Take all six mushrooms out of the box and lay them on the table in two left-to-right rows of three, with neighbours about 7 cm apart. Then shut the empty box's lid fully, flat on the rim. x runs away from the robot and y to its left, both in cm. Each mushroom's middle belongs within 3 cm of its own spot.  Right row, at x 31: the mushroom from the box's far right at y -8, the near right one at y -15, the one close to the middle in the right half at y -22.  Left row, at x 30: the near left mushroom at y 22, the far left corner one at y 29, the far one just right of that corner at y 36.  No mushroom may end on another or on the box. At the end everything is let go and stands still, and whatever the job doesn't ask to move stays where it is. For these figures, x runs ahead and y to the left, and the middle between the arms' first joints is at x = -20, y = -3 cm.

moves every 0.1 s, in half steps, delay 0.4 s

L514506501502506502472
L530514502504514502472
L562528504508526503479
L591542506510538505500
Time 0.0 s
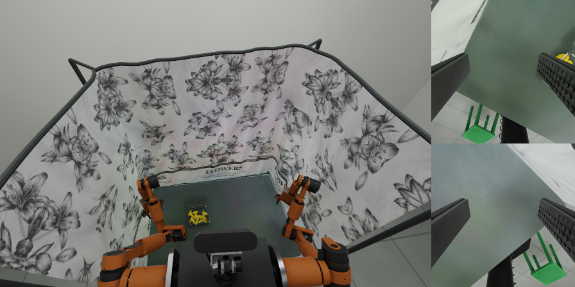C548 R597786368499600499573500432073e591765326 L398786362500600495574504567072e427760323

L610552500512546505500e528546414
L619554504515550507500e510548411
L623556503515552507500
L625556503515552507500
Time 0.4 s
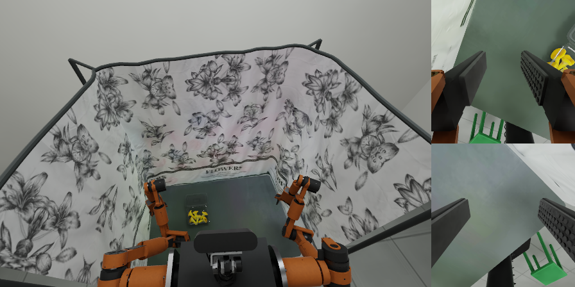C548 R597786368499600499573500432073e591765326 L407789363496600501582502557041e432764317

L625556503517552507500e473534436
L623556503517550507500e451530457
L598560503511542507500
L575558507508532505500
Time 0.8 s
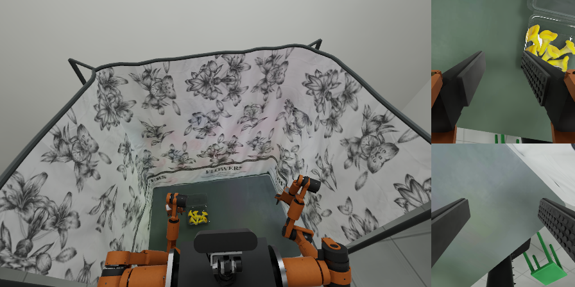C548 R597786368499600499573500432073e591765326 L429798365494599513596502529042e436771301

L540548505504518504500e456510501
L512540503e451506515
L500524504
L502508498
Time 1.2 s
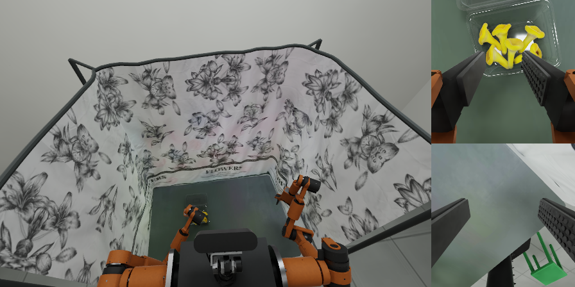C548 R597786368499600499573500432073e591765326 L456811368496596528600506492042e430777291

L502504496
L504504496
L504504494
L502504494
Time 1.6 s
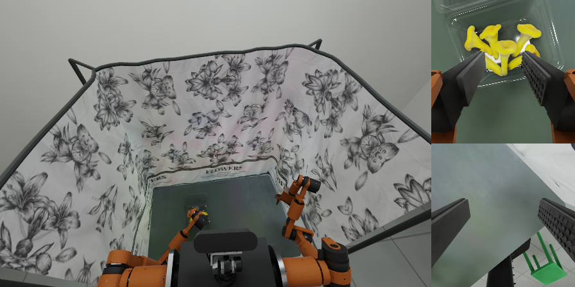C548 R597786368499600499573500432073e591765326 L458818369496595530599508488042e424778291

L502502496
hold
L502512504
L501522508500502498500
L501538512e467502510
L501552516500504500500e459502515
L499552514
L497546514
L499534510
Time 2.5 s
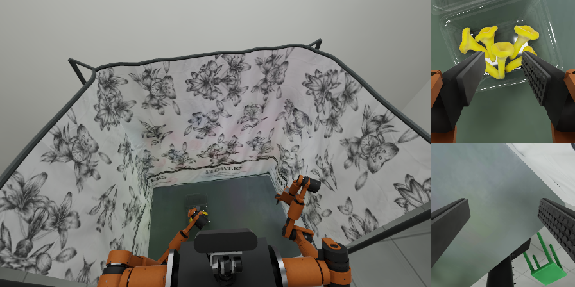C548 R597786368499600499573500432073e591765326 L459821370498596529599507487042e422778291

L498522506e481498513
L500510502500500500495e479498516
L500504502500500500495
L500502500498500500493
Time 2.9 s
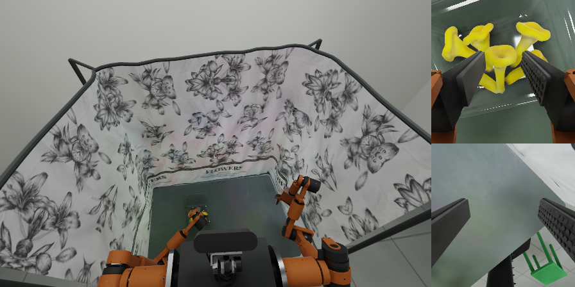C548 R597786368499600499573500432073e591765326 L459831374498595530599507484042e417779292

L500500500500500500493
L500500500500500500493
L500500498500500500493
L500500500500500500493
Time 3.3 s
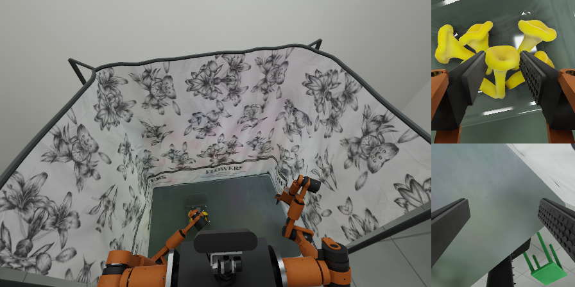C548 R597786368499600499573500432073e591765326 L459834374498596529599507485037e414779294

L500500500500500500495
L500486500500500500507
L500474500
L502452500
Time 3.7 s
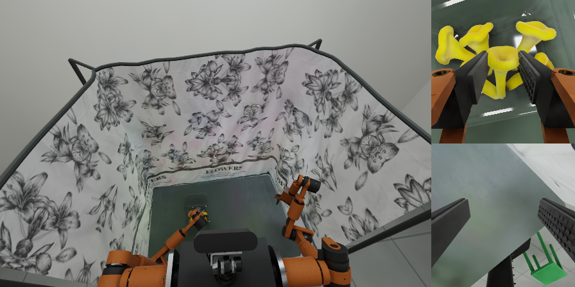C548 R597786368499600499573500432073e591765326 L459833375498596529599507485032e414778294

L506432502
L512448505
L514470505
L508486501e497494516
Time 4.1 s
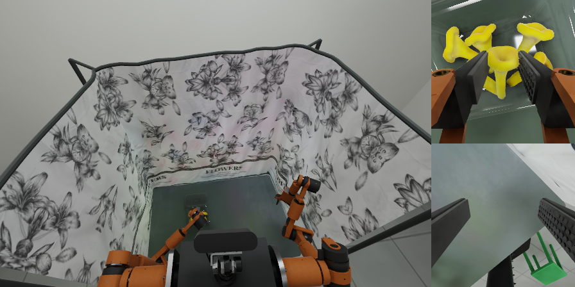C548 R597786368499600499573500432073e591765326 L459830374497596529599507485032e415778295

L504496500e491498511
hold
hold
hold
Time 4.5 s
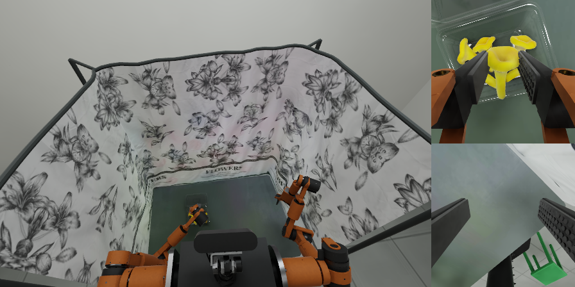C548 R597786368499600499573500432073e591765326 L461820375498596529599507485032e418776299

L512500505502502498500
L525500508504506498500
L553498518510514495500
L580498526513520491500
L601498533515524489500
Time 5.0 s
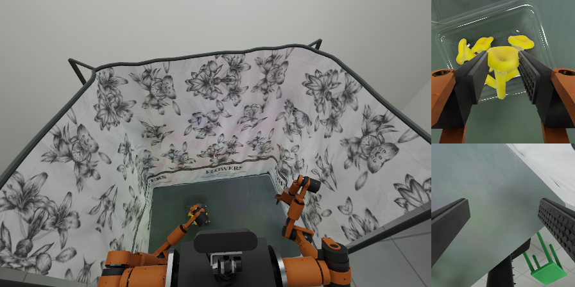C548 R597786368499600499573500432073e591765326 L462820375498596529599507484032e418776301

L613500538519526489500
L617500538519526489500
L617502538519528489500
L615504538519528489500
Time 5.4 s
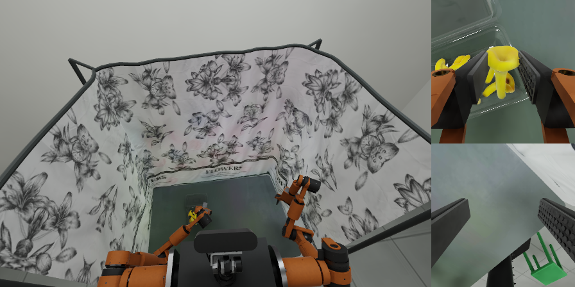C548 R597786368499600499573500432073e591765326 L475820380507593536596503474032e419775302

L615506538519528489500e536492501
L615508538519528489500e540490501
L619508538519526487500
L615514536519526489500
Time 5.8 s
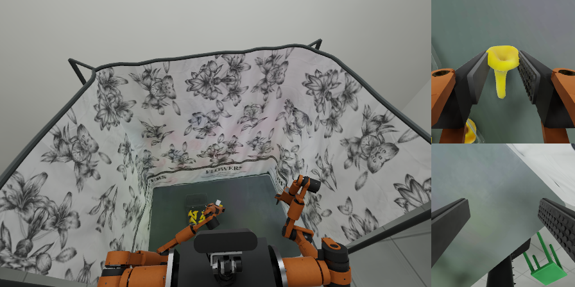C548 R597786368499600499573500432073e591765326 L501820388523586546589501455032e424774305

L611516536519526489500
L592520532515524489500
L570526523511518491500e537480511
L539524513508510495500e530490498
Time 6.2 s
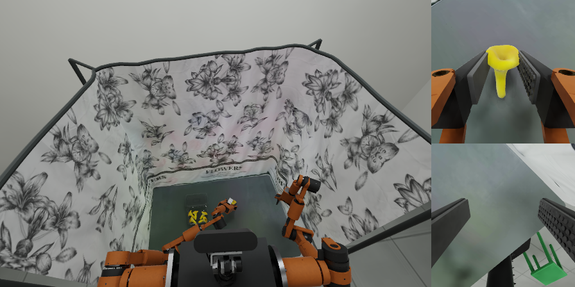C548 R597786368499600499573500432073e591765326 L526823396540576552578501437032e431771307

L514524501
L504512500500500500517
L502502500500500500517
L500500502500500500513
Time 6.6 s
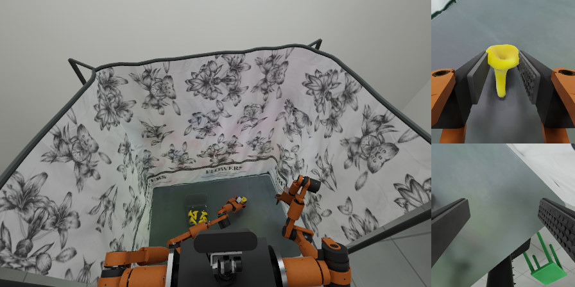C548 R597786368499600499573500432073e591765326 L544827402553567552567504426032e437767312

L500500500
hold
hold
hold
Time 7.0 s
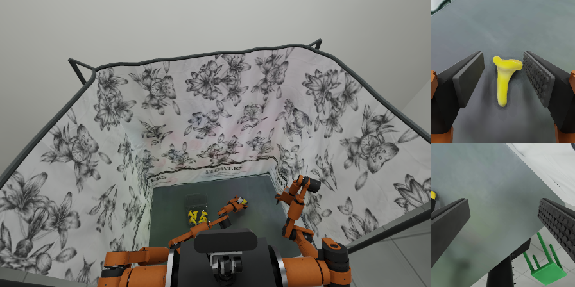C548 R597786368499600499573500432073e591765326 L545829403554566552566505425046e439766311

L494490494498500502500
L487478489494500504500
L462464479487500509500
L440454468483498511500
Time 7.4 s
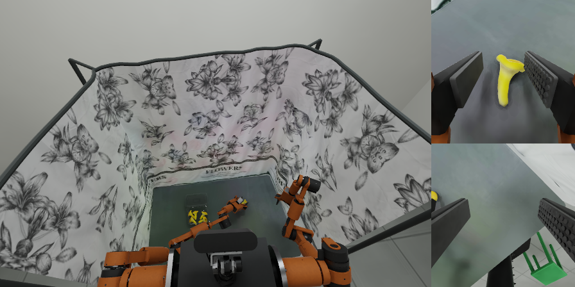C548 R597786368499600499573500432073e591765326 L545829403554566552566505425047e439766312

L412466468479498514500e458510505
L387484468475498518500
L380490470475496516500
L378494470475498518500
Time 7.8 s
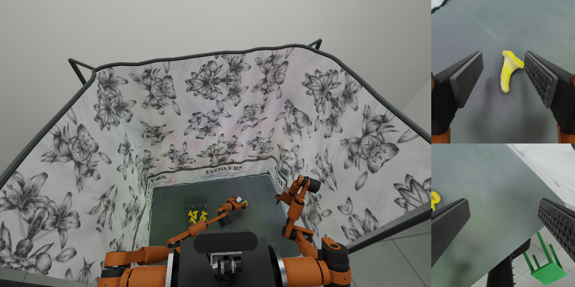C548 R597786368499600499573500432073e591765326 L541824400551571548566503425047e436766313

L380494470475498518500
L377494468475498518500
L378494470475498518500
L380496470475498518500
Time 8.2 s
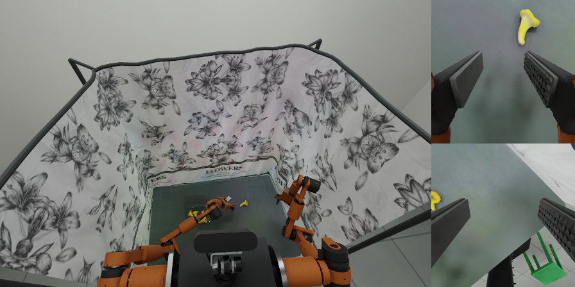C548 R597786368499600499573500432073e591765326 L516819392540585534568497427047e425768316

L384496472477498516500
L388496474477498516500
L418510480483500511500
L445522486490500507500
